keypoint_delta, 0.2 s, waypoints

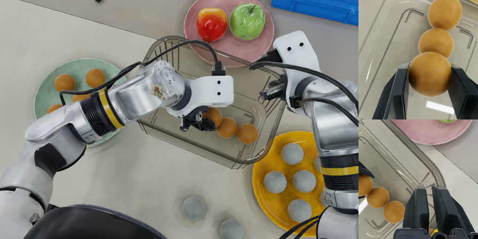R 165 577 290, -23 80 55, 92 1 38, 7. L 66 653 259, 59 81 -3, -2 -3 -100, 33. Camera 695, 0 93 37, 100 0 0

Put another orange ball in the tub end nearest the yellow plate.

R499500500508500503496499498 L515515496501502512501500493
